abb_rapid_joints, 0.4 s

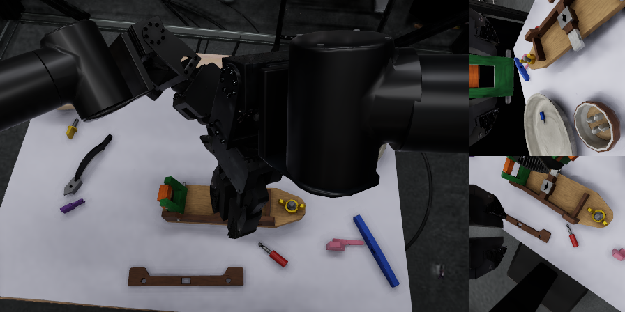R joints -112 -22 96 -112 126 -52 -67, 295 39 225, -34 15 -93, -82 -53 22, 13. L joints -93 40 -104 -85 -127 2 62, 440 -2 182, -31 -74 -60, 90 -43 6, 55. Camera 155 21 759, 41 3 -91, 7 -100 0
T_ROB_R: MoveAbsJ [-112.5,-22.1,96.2,-112.4,125.7,-52.2,-66.5], vmax, fine, tool0;
T_ROB_R: g_MoveTo 13.4;
T_ROB_L: MoveAbsJ [-93.3,39.5,-104.2,-84.9,-126.5,1.9,62.1], vmax, fine, tool0;
T_ROB_L: g_MoveTo 55.2;

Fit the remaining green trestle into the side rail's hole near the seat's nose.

T_ROB_R: MoveAbsJ [-111.6,-23.3,90.7,-108.1,112.6,-67.1,-58.4], vmax, fine, tool0;
T_ROB_R: g_MoveTo 75.1;
T_ROB_L: g_MoveTo 14.1;
